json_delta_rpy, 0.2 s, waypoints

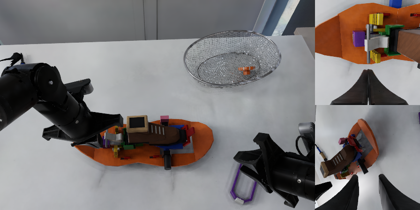R 270 -186 152, 52 52 -67, -47 -48 -74, 26. L 340 117 123, 1 -25 -97, 2 -97 25, 0. Camera 83 -6 643, 56 -2 -83, -3 -100 0

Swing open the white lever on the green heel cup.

{"right": {"position": {"x": 0.0, "y": 0.1, "z": 0.0}, "rotation": {"roll": 0.0, "pitch": 0.1, "yaw": 0.0}, "grip": 0.27}, "left": {"position": {"x": 24.5, "y": 27.5, "z": -7.9}, "rotation": {"roll": -19.0, "pitch": -0.5, "yaw": -0.1}}}
